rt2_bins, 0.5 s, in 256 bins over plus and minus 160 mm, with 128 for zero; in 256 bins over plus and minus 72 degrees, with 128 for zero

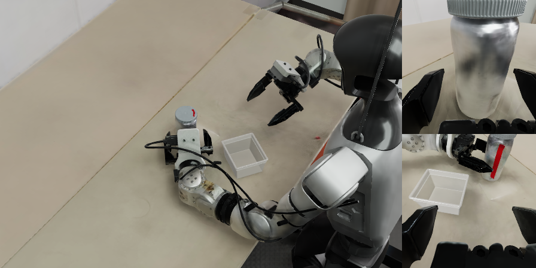R 276 -92 92, 38 82 -44, 91 -40 4, 85. L 394 42 47, 66 -75 -9, -75 -66 2, 77. Camera -181 763 1036, 41 -55 -73, -80 -60 0

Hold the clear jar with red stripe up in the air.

0 128 128 128 128 128 128 1 128 129 128 128 128 128 242
